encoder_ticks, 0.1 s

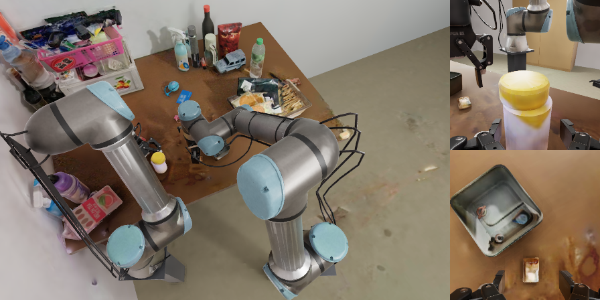R joints 123 -67 107 -130 -90 -53, 400 116 41, 0 0 -100, -100 5 0, 68. L joints -56 -121 -108 -107 71 -7, 354 281 43, -55 -75 -37, -81 59 0, 74. Camera -152 8 1055, 49 -1 -87, -2 -100 0
3451,1286,3266,569,1023,1440,68,1410,666,815,827,2861,1963,74

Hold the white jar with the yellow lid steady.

3451,1286,3266,569,1023,1440,68,1409,668,812,829,2861,1962,74
